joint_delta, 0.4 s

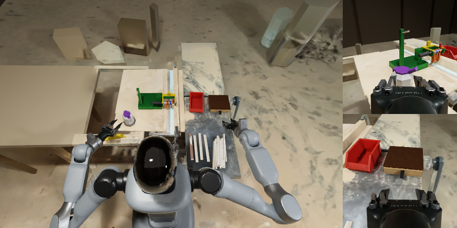R joints -137 21 94 121 83 -39 4, 438 -451 98, 74 9 -67, 11 -99 -1, 62. L joints 113 -50 -71 -128 -45 23 32, 417 280 135, 82 -51 -28, -53 -85 -1, 40. Camera -161 -40 1215, 51 -2 -86, -2 -100 2

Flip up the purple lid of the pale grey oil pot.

R478307441429676591698477 L476569566552494448550460
